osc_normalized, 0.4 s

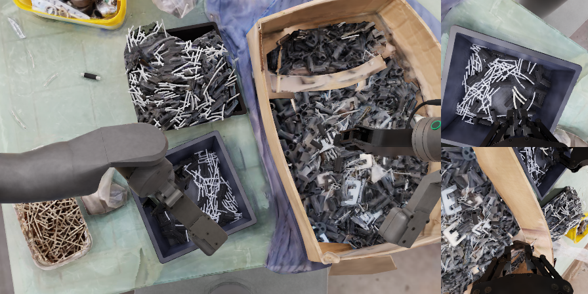R 311 -151 179, 10 57 -82, 14 81 58, 19. L 228 109 54, -13 -12 -98, -73 68 1, 11. Camera 163 29 1059, 15 1 -99, 4 -100 0

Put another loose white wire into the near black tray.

[0.000, 0.000, 0.000, 0.000, 0.000, 0.000, 0.44, 0.013, 0.010, 0.085, 0.000, 0.000, 0.000, 0.71]
